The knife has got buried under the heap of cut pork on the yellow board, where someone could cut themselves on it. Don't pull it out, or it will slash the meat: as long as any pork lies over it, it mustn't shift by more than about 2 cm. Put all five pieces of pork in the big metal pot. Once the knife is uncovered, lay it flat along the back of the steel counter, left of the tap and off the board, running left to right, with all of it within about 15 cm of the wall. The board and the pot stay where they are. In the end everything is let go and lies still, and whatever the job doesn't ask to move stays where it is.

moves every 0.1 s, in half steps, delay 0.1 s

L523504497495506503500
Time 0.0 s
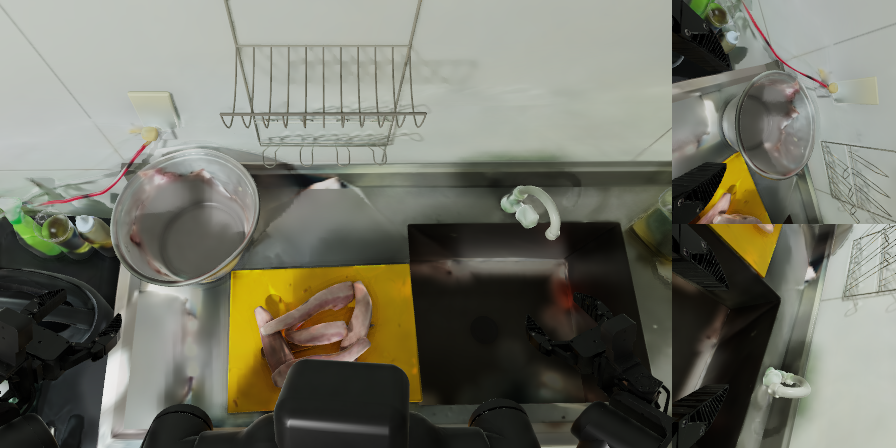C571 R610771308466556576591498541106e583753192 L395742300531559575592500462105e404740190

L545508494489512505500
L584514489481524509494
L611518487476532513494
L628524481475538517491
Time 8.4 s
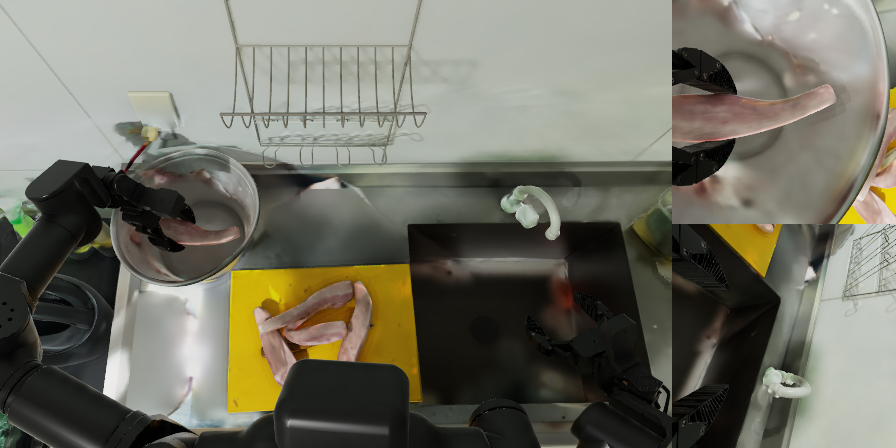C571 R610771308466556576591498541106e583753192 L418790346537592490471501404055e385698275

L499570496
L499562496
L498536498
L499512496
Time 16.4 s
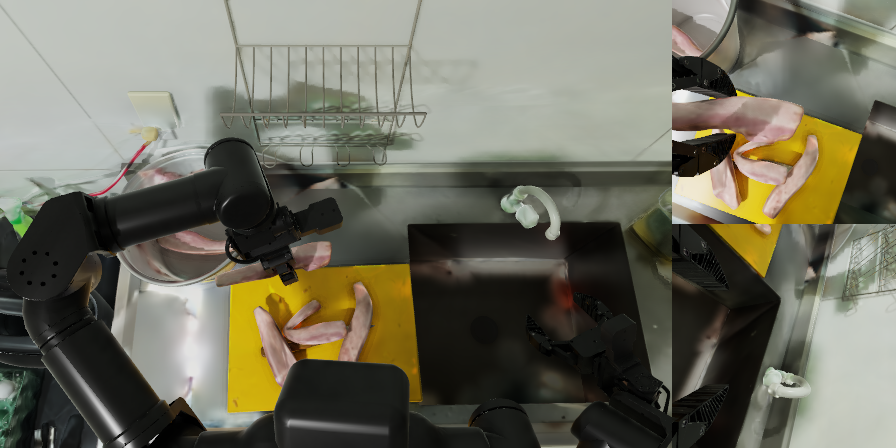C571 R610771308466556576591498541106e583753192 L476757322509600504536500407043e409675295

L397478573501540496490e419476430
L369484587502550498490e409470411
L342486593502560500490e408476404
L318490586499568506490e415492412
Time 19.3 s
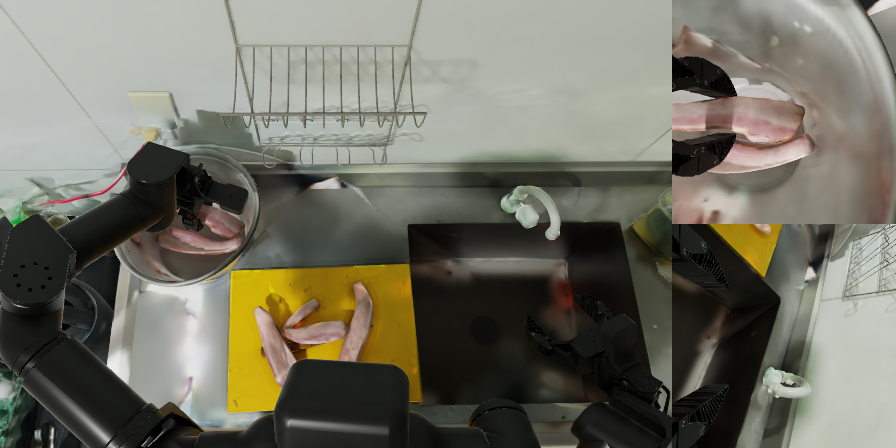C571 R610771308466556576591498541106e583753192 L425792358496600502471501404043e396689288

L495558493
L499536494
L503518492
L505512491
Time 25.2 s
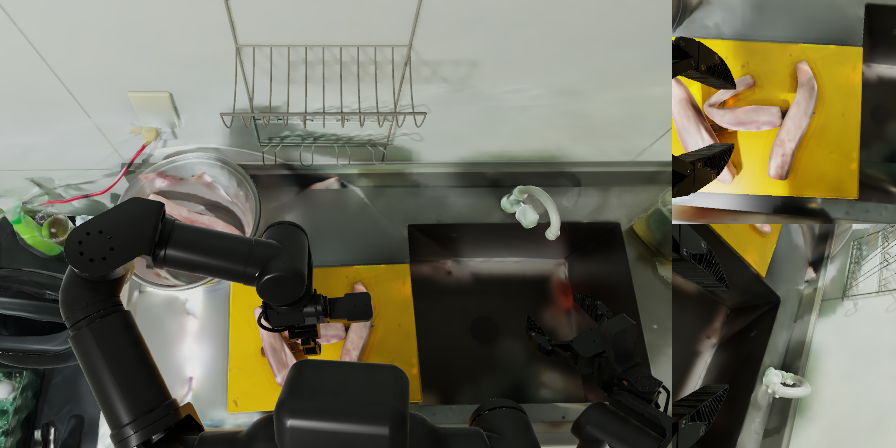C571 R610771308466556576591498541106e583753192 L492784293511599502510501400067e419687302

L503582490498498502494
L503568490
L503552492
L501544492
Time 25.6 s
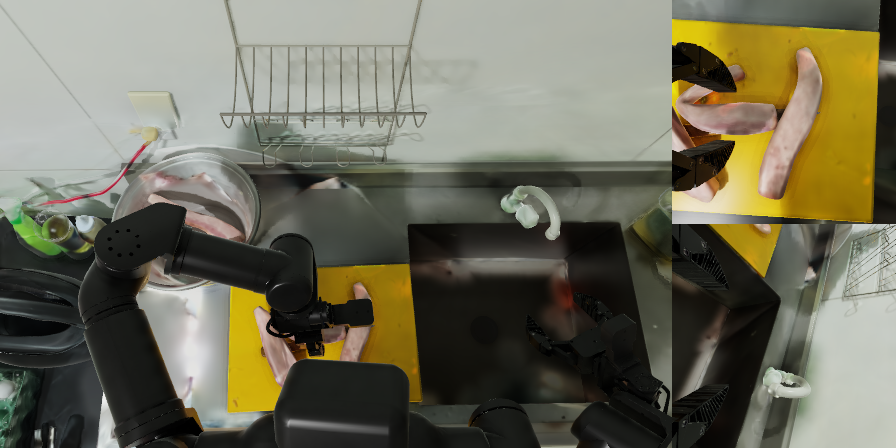C571 R610771308466556576591498541106e583753192 L493799293510599502511501401061e422697304

L501526494498500500460
L499510494498500500460
L501502496498500500460
L500502498498500500460
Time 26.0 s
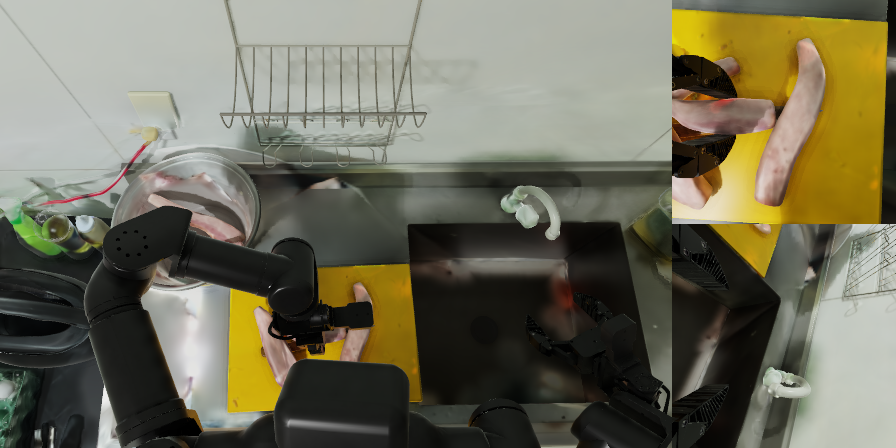C571 R610771308466556576591498541106e583753192 L493803293510599502511501401045e423700304

L500502498500500500460
L500500498500500500460
L498482498
L498464498
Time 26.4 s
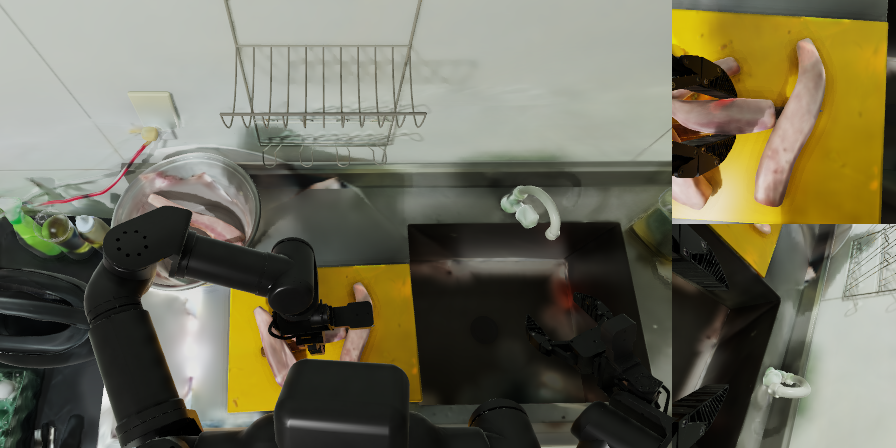C571 R610771308466556576591498541106e583753192 L493802293510599501511500401045e423699304

L497432506
L492412513
L484404526
L475406533
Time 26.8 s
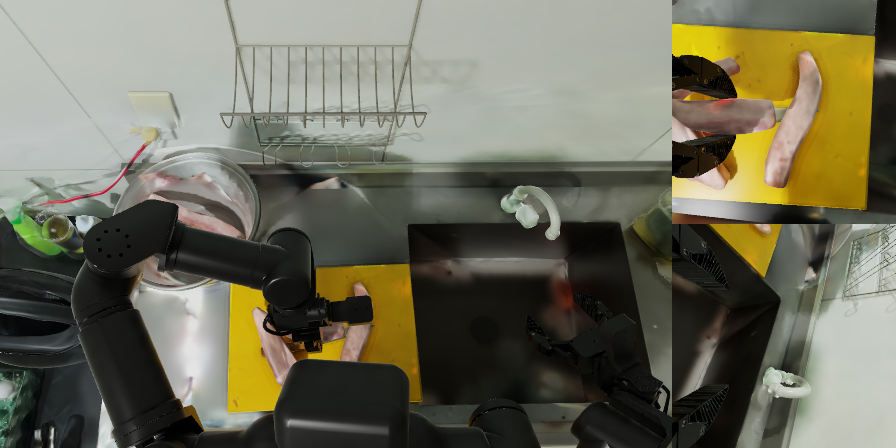C571 R610771308466556576591498541106e583753192 L491789293510599500511499401045e420691303

L480428529
L487448522e484452484
L493474507e493468491
L497490508
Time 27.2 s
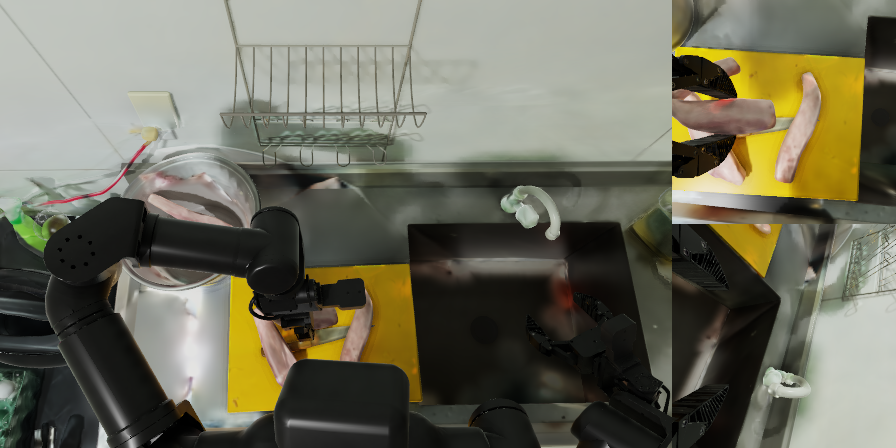C571 R610771308466556576591498541106e583753192 L488776297511599501511500401045e416681300

hold
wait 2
L489478505500502500490
L481456509500506500490
L464420525502512498490
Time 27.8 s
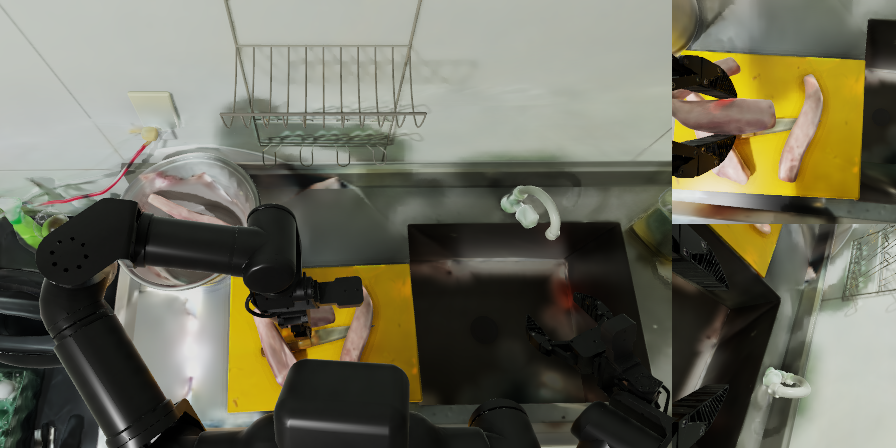C571 R610771308466556576591498541106e583753192 L486773298510599500509499400045e413678298

L449398533502516498490e446450452
L426406550504518499490e420472434
L405424559506522499490
L383454560502524498490e385496383
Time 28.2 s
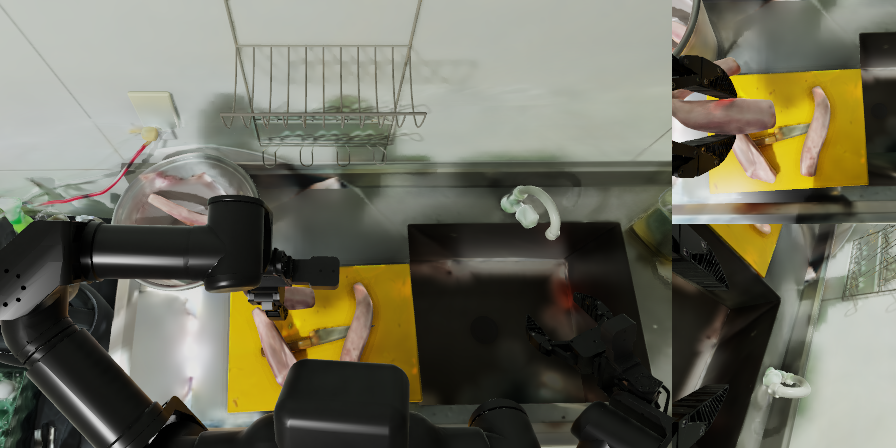C571 R610771308466556576591498541106e583753192 L475757305511599499498499400045e402672288

L362470566502530498490e382504362
L333484568500534502490e387526355
L317494567497536504490e402548363
L307504566497534506490e423560384
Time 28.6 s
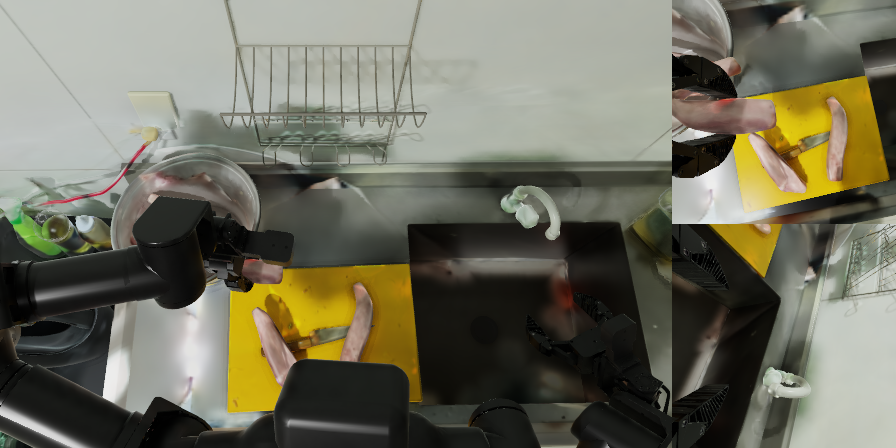C571 R610771308466556576591498541106e583753192 L457752317515599499482502402045e386674272

L313510567497530506490e451556418
L344512563496522501490e476538458
L372506561498518498490
L409504546500514498490
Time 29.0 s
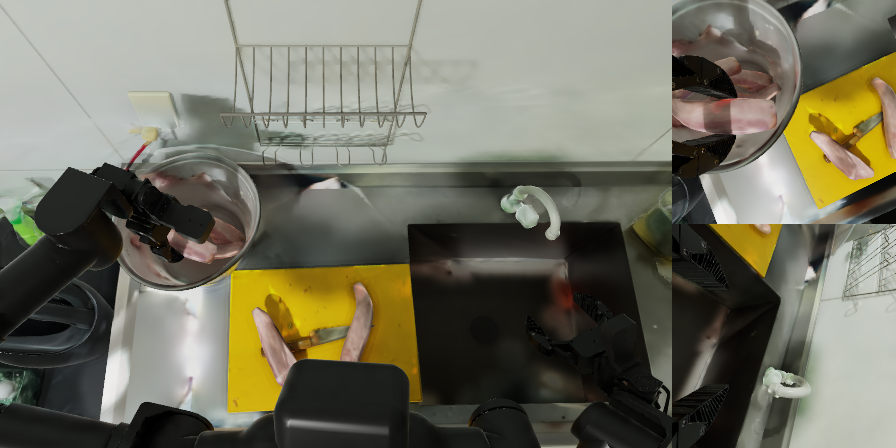C571 R610771308466556576591498541106e583753192 L425752330512599495460500408044e377683258

L435504531500506500490
L470502514
L489500507
hold
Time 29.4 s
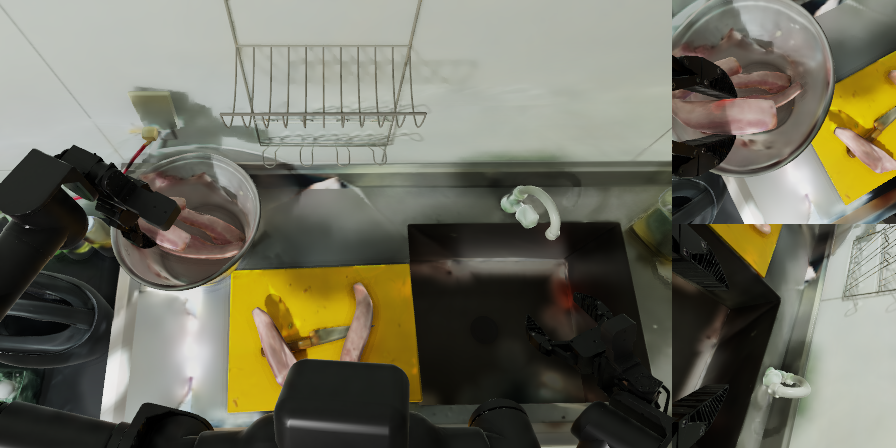C571 R610771308466556576591498541106e583753192 L414753336512599494456500410044e377684259

hold
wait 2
L500524498
L501548496
L503586490499502504490
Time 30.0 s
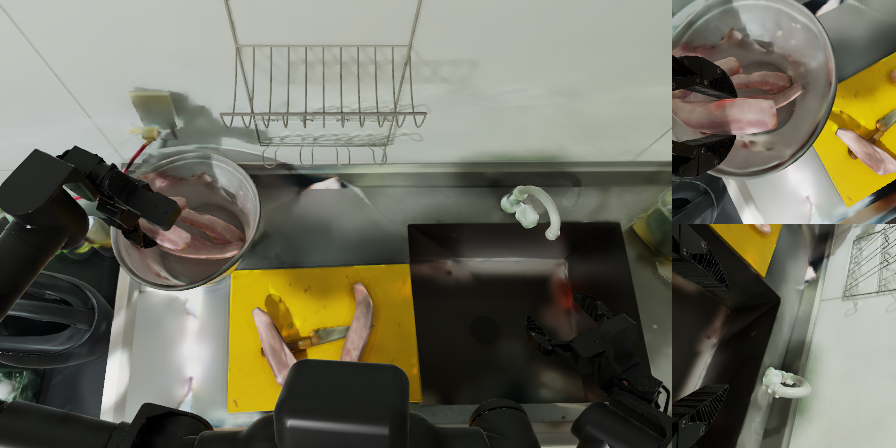C571 R610771308466556576591498541106e583753192 L414756336512599495456501410044e377684259

L506612489501502504490
L506614485
L502604486498500502490
L499588494
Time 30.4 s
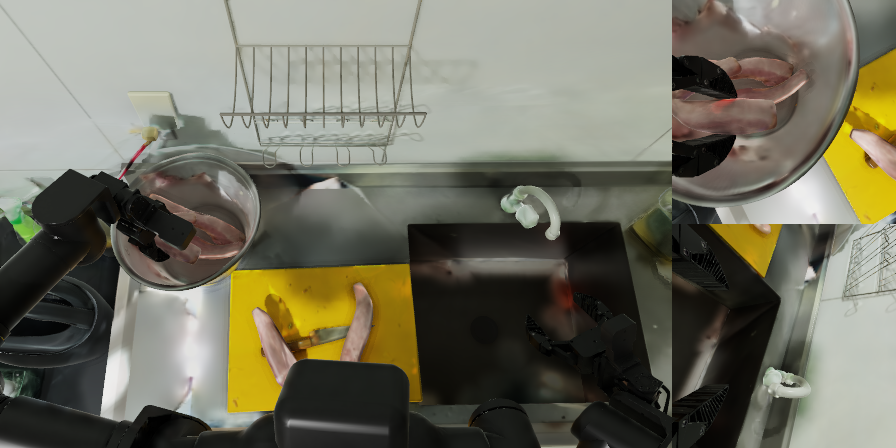C571 R610771308466556576591498541106e583753192 L415776335511599496455501411044e378688261

L497580495
L498566498
L499558496
L496532497
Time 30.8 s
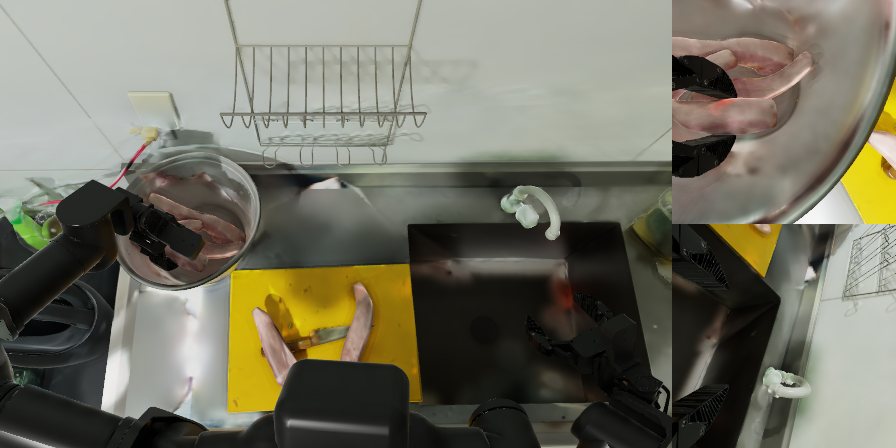C571 R610771308466556576591498541106e583753192 L415791335510599495455501411044e379691265

L496512497
L498506498
L498506498
L498506498
